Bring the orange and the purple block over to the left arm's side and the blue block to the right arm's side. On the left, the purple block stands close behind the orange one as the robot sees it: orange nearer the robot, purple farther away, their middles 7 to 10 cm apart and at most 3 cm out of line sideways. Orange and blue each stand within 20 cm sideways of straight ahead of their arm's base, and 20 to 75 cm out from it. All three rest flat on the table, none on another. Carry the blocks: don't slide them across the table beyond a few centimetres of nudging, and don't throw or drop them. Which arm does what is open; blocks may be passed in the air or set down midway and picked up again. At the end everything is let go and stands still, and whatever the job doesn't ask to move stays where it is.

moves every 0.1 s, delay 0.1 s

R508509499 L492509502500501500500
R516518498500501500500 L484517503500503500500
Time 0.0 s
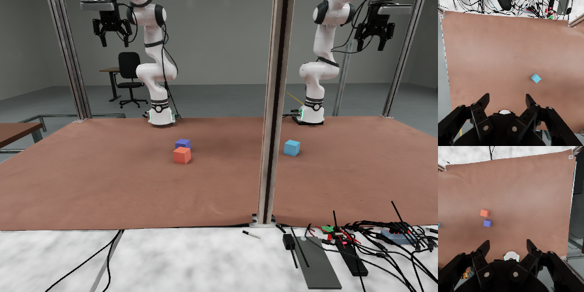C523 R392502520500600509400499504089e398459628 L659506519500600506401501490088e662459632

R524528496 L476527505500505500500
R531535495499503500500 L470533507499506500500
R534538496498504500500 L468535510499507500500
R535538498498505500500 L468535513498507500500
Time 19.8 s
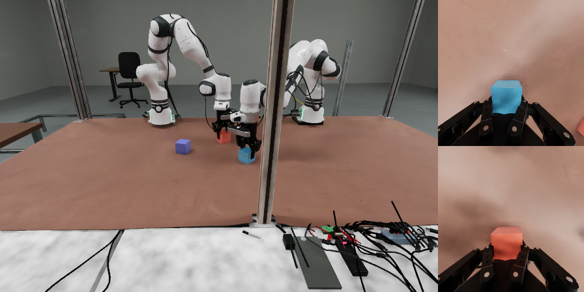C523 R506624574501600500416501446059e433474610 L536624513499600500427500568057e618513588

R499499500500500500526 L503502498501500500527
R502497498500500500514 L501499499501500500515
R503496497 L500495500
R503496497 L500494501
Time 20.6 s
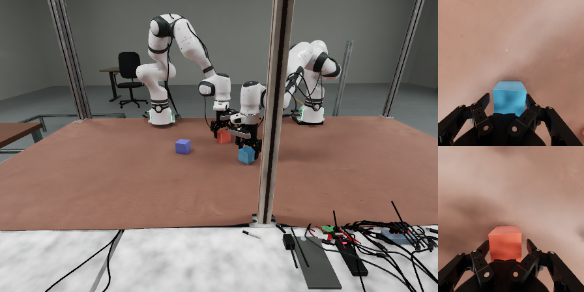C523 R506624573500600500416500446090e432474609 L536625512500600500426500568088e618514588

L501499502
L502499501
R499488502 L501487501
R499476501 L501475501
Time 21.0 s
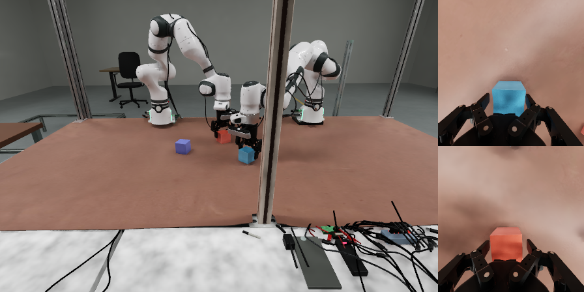C523 R506624573501600500416501446090e432474610 L536625512500600500426500568088e619514588

R498463501 L503462504
R497453501 L504454506
R485454505 L509458518
R474460509 L515466531
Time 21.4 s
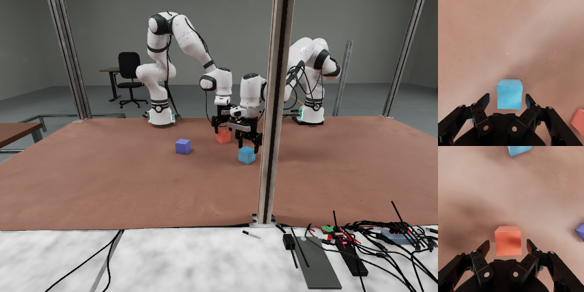C523 R507615573500600500415500447090e429470613 L536615511500600499427500568088e620509589

R461471513501497499500 L519477544501502500500
R452479515501495499500 L521483551
R447485514501491499500 L520487553500502501500
R446487512500489499500 L519489554500502501500
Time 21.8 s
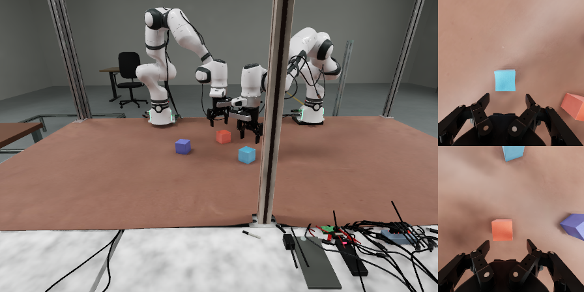C523 R499607574499600501417500445090e422464622 L538607521501600500429501571088e624498593

R447488508500487499500 L515490555500502502500
R449489505499486498500 L512491554500502502500
R450490500499484498500 L507491554500502502500
R451491496499483498500 L504492553500502502500
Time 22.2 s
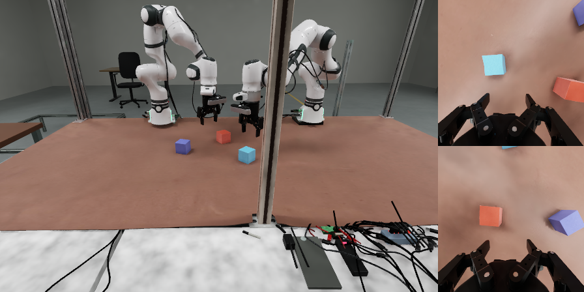C523 R484604575498600502425500434090e416460630 L541605535502600500434501575088e627487599

R453492490499483497500 L497493551500502503500
R455494485499483497500 L492494549500502503500
R459495480499482497500 L485495546500502503500
R462497475499482497500 L480496543500502502500
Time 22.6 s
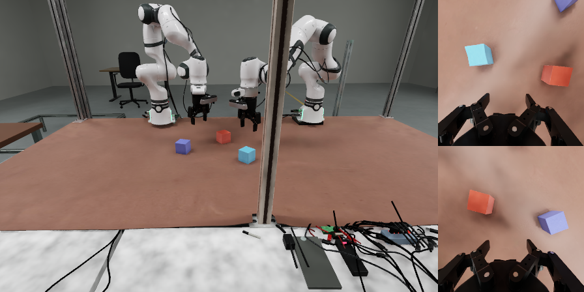C523 R470602572498600501437500422090e411459635 L539603549502600500439501579088e629481604

R467498471500482497500 L473498539500502502500
R471499467500483497500 L469499536500503502500
R476501463499483497500 L465500531499502502500
R481502459499484498500 L461501527499502502500
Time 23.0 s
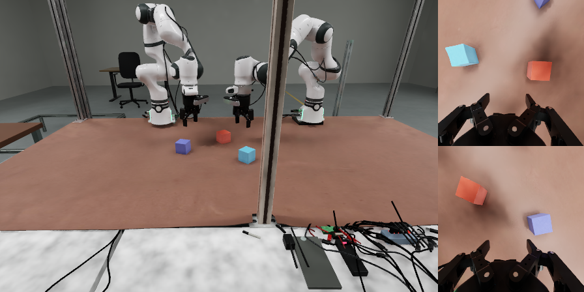C523 R459602563499600501452501412090e409459635 L532602562502600501444500583088e626480608

R486505455499485498500 L457503521499501502500
R490509454500486499500 L455505515500501502500
R494511463501490499500 L464508508
R497514466501493499500 L467510504
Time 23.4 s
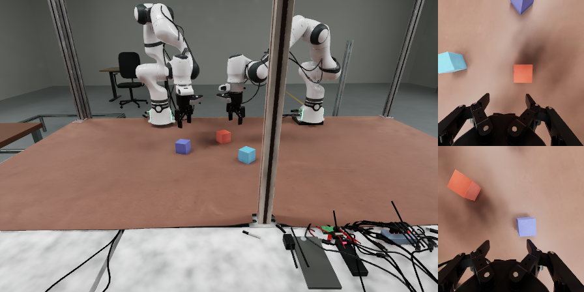C523 R454601553500600500464500407090e408459631 L521601570500600500447500585088e622482609

R498514470501494500500 L470511502500498500500
R498512472501495500500 L472510501
R498510475501496500500 L473509501
R498509479501496499500 L478507500
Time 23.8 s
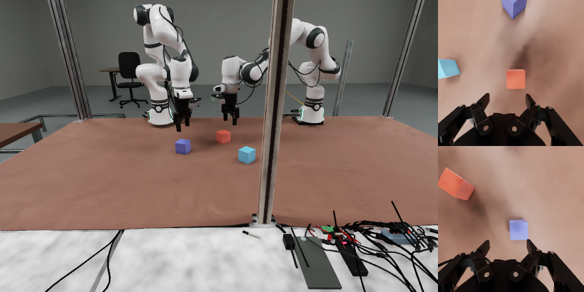C523 R453603545500600500467500405090e410461624 L515602572500600501448499586088e618486608

R498509483501497500500 L481508499
R498510485 L484509498
R498510486 L485509498
R498511486 L485510498
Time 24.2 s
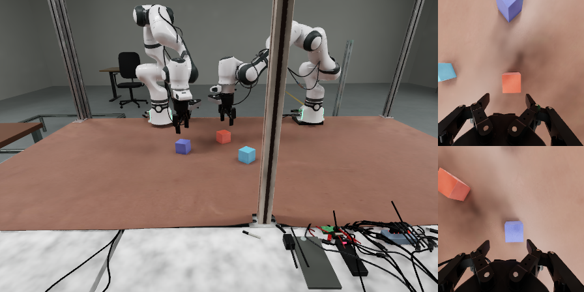C523 R453604542500600500468500405090e410462621 L511603573500600501448499586088e615489608

R498511485 L485510498
R498510487 L487509498
R498509489 L489508497
R498507491 L492506497
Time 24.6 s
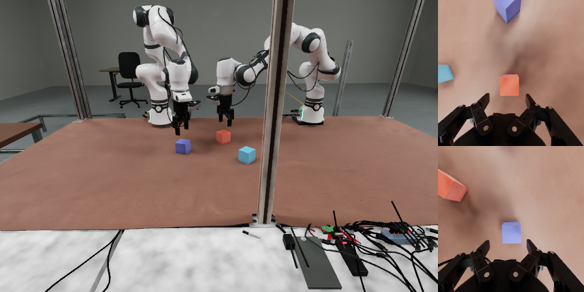C523 R453605540500600501468501405090e411463618 L508604573500600501448499586088e613490608

R498506493 L493505496
R499505494 L494505496
R500504496 L494505497
R501502498 L495505498
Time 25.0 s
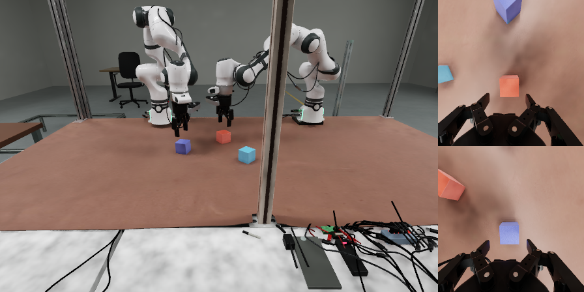C523 R452606538500600501470501405090e411464617 L508605573500600501448499585088e613491608

L496504499
L498502499
hold
hold
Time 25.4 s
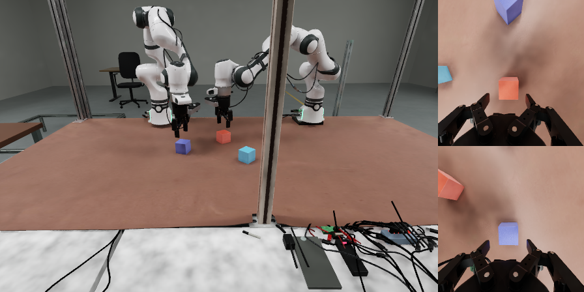C523 R452607537500600502470501405090e411464616 L506606573500600500446500584088e611493608

hold
hold
hold
hold
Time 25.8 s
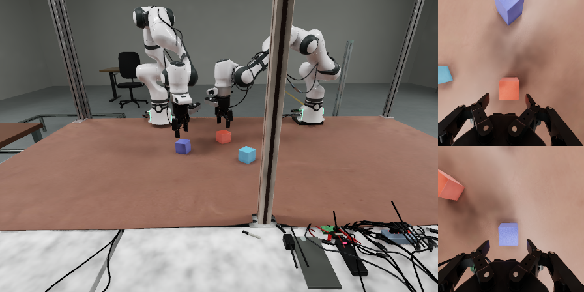C523 R452607537500600501470501405090e411464616 L506606572500600500446500584088e611493608

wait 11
R501511500 L500511502
R503522499 L500522504500499500500
R503535497 L498535503
R504546495 L495546501
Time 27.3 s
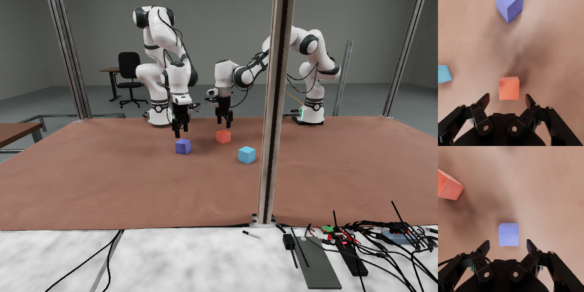C523 R452608538500600500471500404090e412464615 L507608573501600500446501584088e611493608

R504549494 L491549499
R505549493 L489548498
R505540492 L487538498
R506530491 L486528497
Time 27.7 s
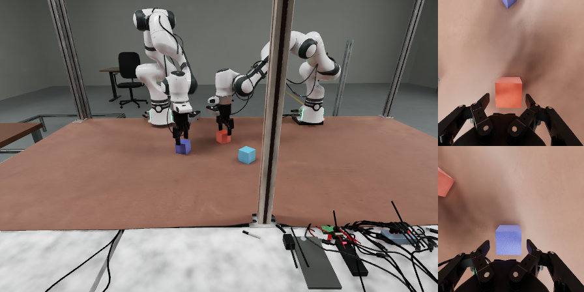C523 R452619538500600500472500404090e414468608 L509619573502600501446500584088e609498605

R506520490500502500460 L485516496499499502460
R506513490500502500460 L485509496498499502460
R505509492500502500460 L486506496498499502460
R504508493501502500460 L487506496498499502460
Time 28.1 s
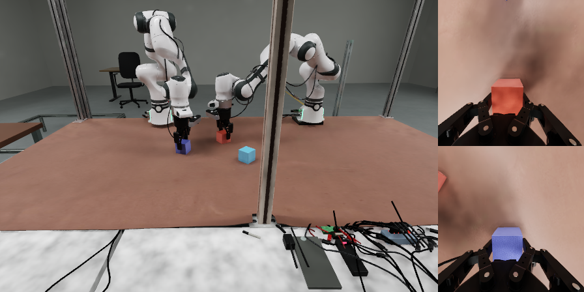C523 R452623538500600500471500404065e415470605 L508623573502600502446499584063e608500605

R504508493501502500460 L488507496498499502460
R504508493501502500460 L489508497498499502460
R504508494501502500460 L490508497499499502460
R503508495501501501460 L491508498499499501460
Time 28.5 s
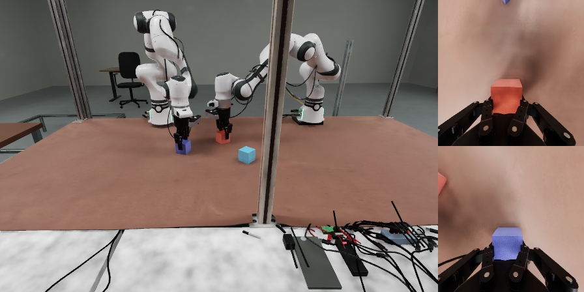C523 R453623537501600500470500404054e415470604 L507623573501600501446500584054e607501605

R503507496 L493507498
R502506497 L495507499
R502506497 L497506499
R502506497 L498506500
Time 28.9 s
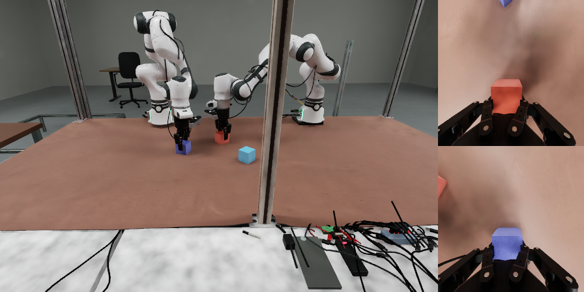C523 R453624537500600500470500405054e416471604 L506624573501600500445501584054e606502606

R502497497 L498496500
R502488497 L498487500
R502474497 L498474500
R501462499 L500462501
R500465503 L503466503
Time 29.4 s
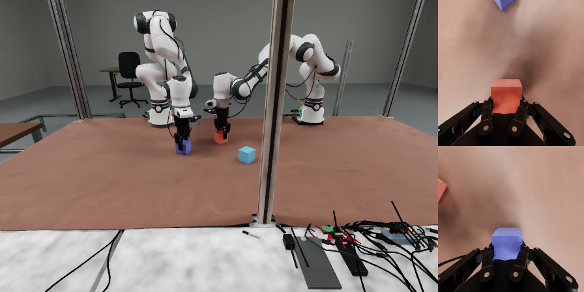C523 R454622535500600500470500405054e415471604 L504622572499600499445501584054e606501606

R499472506 L508472505
R499481509 L511481506502500498490
R499489511 L512488507503500498490
R499493511 L513492508503500498490
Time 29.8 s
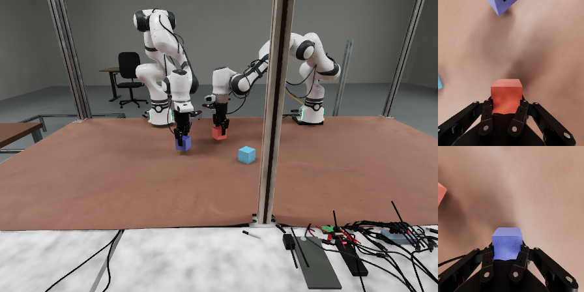C523 R454616533499600499470499405054e414468607 L502616571498600497445501584054e607499607

R499493511 L513492508503500498490
R499493510 L512492507503500498490
R498493508 L510492506503500499490
R497495505 L508494505
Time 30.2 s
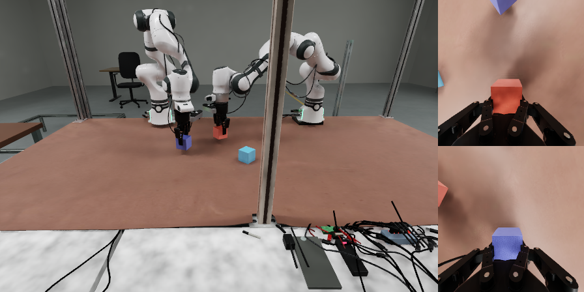C523 R454615535499600501469500405054e414468608 L503615571500600498445501584054e607498607

R497497503 L505497503
L502500502
L500502501
R501502498 L497502500
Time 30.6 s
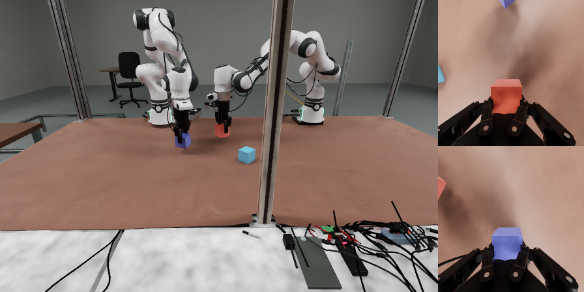C523 R453614536499600501469501405054e413467610 L506613572500600500445500583054e609496607

R502502498 L497502500
R502502498 L496501499
R502502498 L496501499
R501502498 L496501499
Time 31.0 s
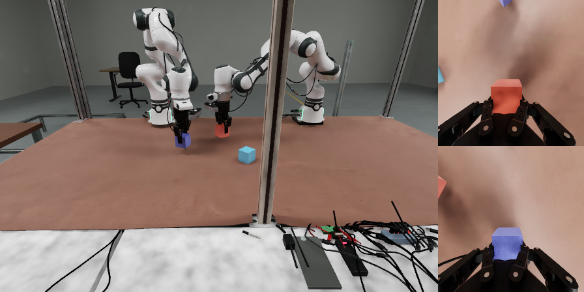C523 R453614536500600501470501405054e413467610 L506613573501600500445500584054e609496607

R501502498 L496501499
R501502498 L496501499
R501502498 L496501499
R501502498 L497502499
R501502498 L497502499
R501502498 L498502499
R501502498 L498502499
R501502498 L498502499
R501502498 L498502499
R501501497 L498501499
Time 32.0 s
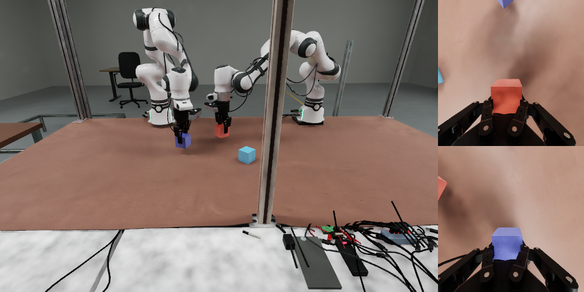C523 R453614536499600501470501405054e413467610 L505614573500600500445500584054e609496607

R501500498 L498500499
R501500498
hold
hold
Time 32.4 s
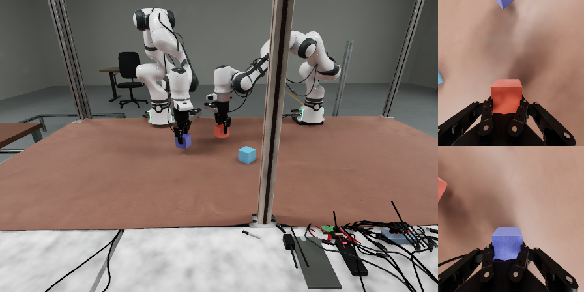C523 R454614536500600501470501405054e413467610 L505614572500600500445499584054e609497607

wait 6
R504496509 L511495504
R508491517 L521491510
R514487528500502500490 L533487516500497499490
R517483537500503500490 L545482521500495500490
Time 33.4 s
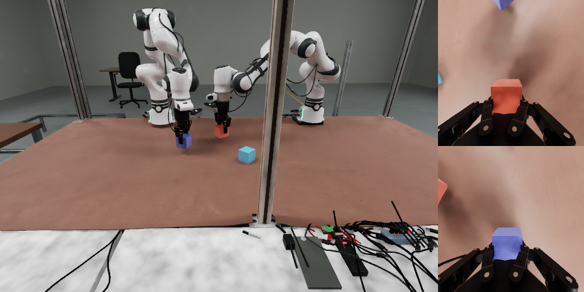C523 R455614536500600501470501405054e414467610 L505614573500600500445499584054e609496607

R518480544500505500490 L553480523499492500490
R517478547499506501490 L559479524499489500490
R516478547499507501490 L562480524499488500490
R515479547499508502490 L563482524499487500490
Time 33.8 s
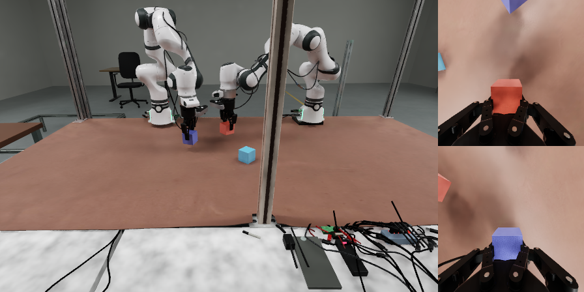C523 R463612545502600502469502405054e414465615 L515610578500600501441499581054e615487610

R515481546499509502490 L563484523499486500490
R516482545499509502490 L563486522499485500490
R517483543500510502490 L562487520498484500490
R518484542500510502490 L562488519498484500490
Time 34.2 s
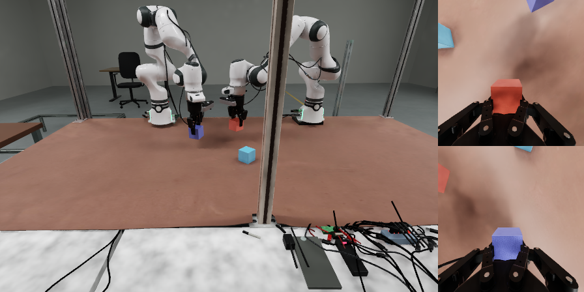C523 R470608556502600501463502407054e415462622 L528607583500600502432499573054e623477615

R519485540500510502490 L563488517498484500490
R520486539499510502490 L563488516498483500490
R521486537499510502490 L564489513497483500490
R522487536499510502490 L564490511497482500490
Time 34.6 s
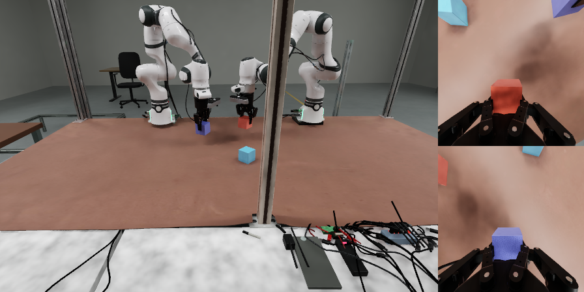C523 R479606565502600501456502410054e416461626 L542605587500600503422499563054e631469622

R523487534499511502490 L564491509497482500490
R524488531499511502490 L564491508497482500490
R527488528499511502490 L564492505497482500490
R529488524500510502490 L564492503496482500490
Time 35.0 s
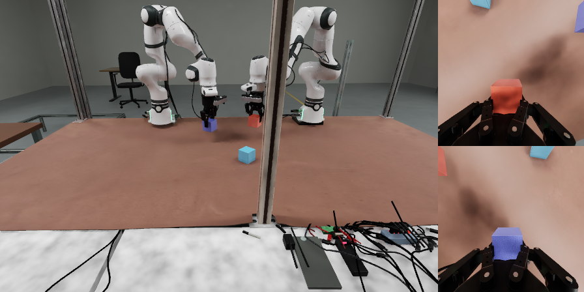C523 R488605574502600501449502414054e417461628 L556603589500600503413498550054e638464629

R531490521500510502490 L563493500496482500490
R533492518500510502490 L563494498496482500490
R536496515500510502490 L563495495496482499490
R538499513500510503490 L563496493496482499490
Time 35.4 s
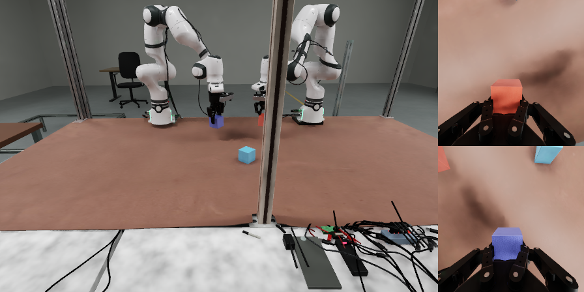C523 R498602581503600501442502419054e419461629 L570602588499600504407498536054e644460637

R539502510500509503490 L562497490496483499490
R540504507500509503490 L561498489496483500490
R541505504499508503490 L560498487496484500490
R541505502499508503490 L559499486496485499490
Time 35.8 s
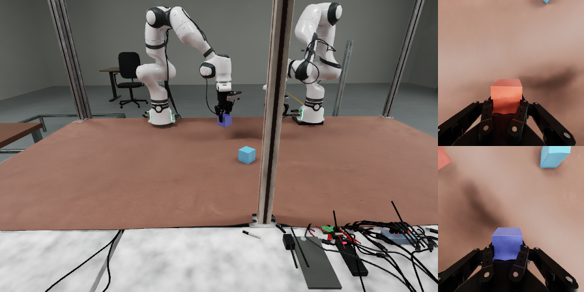C523 R510601584503600502435503424054e423464626 L584602585499600503402499520054e649458643

R541505500499508503490 L558500485496487499490
R541505498499508503490 L556500484496488499490
R541506495499507504490 L555501482497489500490
R541507492499507504490 L554502482497490500490
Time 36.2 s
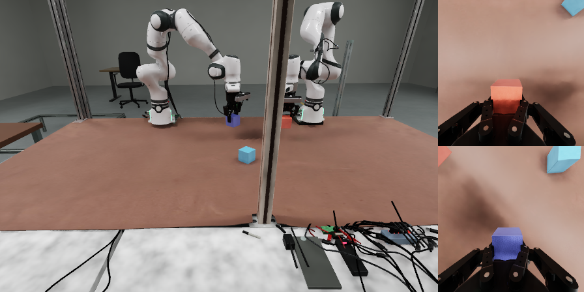C523 R522602586503600502431504428054e430468621 L597602579500600502400500507054e652457646

R541508489498506504490 L553503480497491500490
R541509487498506503490 L552504480497492499490
R540511486498504503490 L550506479497495499490
R540511486498503503490 L549507478497497499490
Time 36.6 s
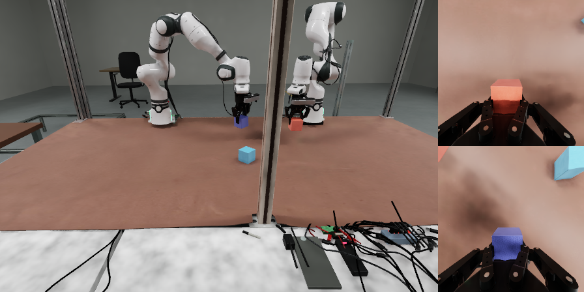C523 R534604585503600503428504431054e437473616 L610603571499600502400499498054e654457645

R539512484497503503490 L547510477
R539513483497502503490 L546514476
R538516482497502504490 L544519475499501497490
R537518481497502504490 L541522473499502497490
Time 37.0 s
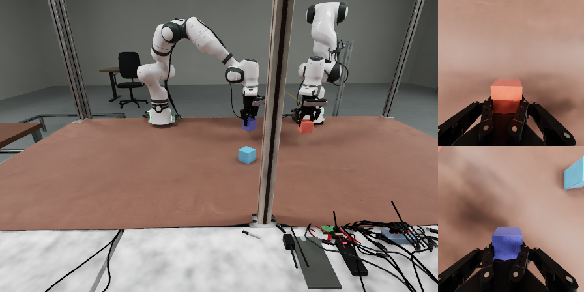C523 R546607582503600503428505431054e445481611 L621604563498600500400498495054e655457642

R534523481497503503490 L537526472500502498490
R530525482497503503490 L532528474
R522521485496503503490 L525525480
R514520488496502503490 L518526486
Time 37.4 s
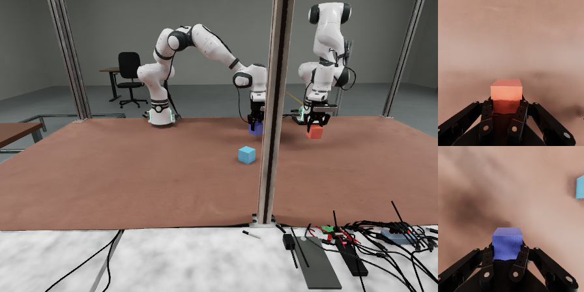C523 R556613579503600504427505431054e452490608 L631610556498600500400498495054e656459633

R509516491496502503490 L513524491499502498490
R505514492496502503490 L510522494499502498490
R503511492496502503490 L510520496
R502509493496502503490 L510516497
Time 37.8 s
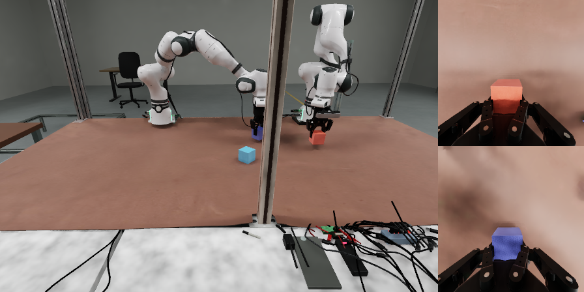C523 R559619577502600504427505431054e456496606 L634616552498600501400498496054e656462625

R502507493496502503490 L509514499
R501507494496502502490 L508513500
R500507494496502502490 L507512501
R500507494496502502490 L506512501
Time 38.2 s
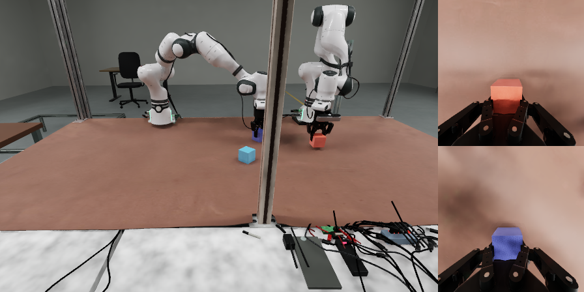C523 R559622577502600505427505431054e457498606 L634620551498600501400498497054e656463620

R501505494495502502490 L506511502
R501504494495502502490 L506508502
R501503494495502502490 L505506502
R501502494496502502490 L505503502
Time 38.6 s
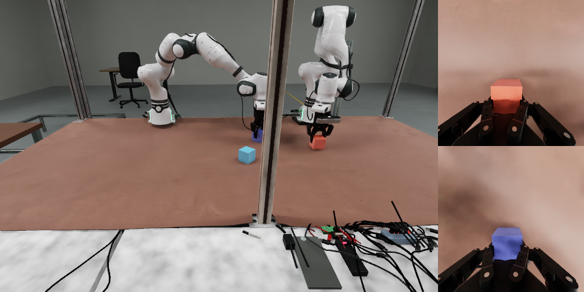C523 R559623577501600504427504431054e458499606 L635622551498600501400498497054e656464618

R501502494496502502490 L505502502
R501502494496502502490 L505502502
R500502495497502501490 L505502503
R499502496498502501490 L505502503
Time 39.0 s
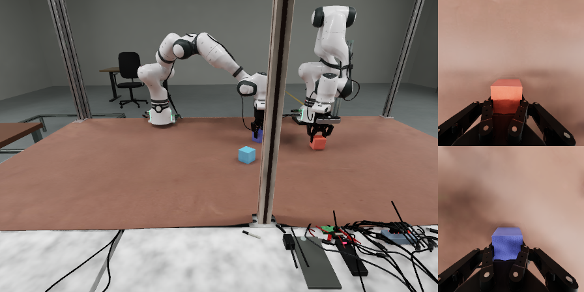C523 R560623577501600502427502432054e458499606 L635622551499600501400499497054e656464618

R498502496 L504502504
R498501497 L502502504
R498501497 L501501505
R498501498 L500500504
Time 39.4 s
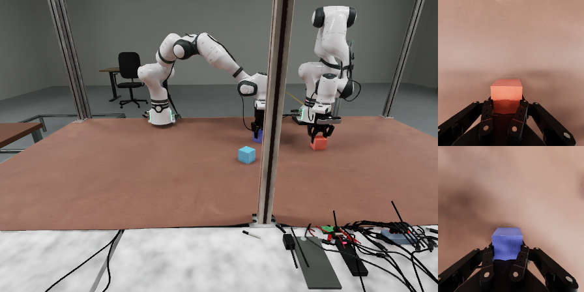C523 R560623576501600501426501433054e458500606 L636623551500600500400500496054e656465617

R498501499 L499499503
R498501500 L499498501
R498501500 L499498501
R498501500 L499498501
R498501500 L500498501
R498501500 L500498501
R498501500 L501498500
R498501500 L501498500
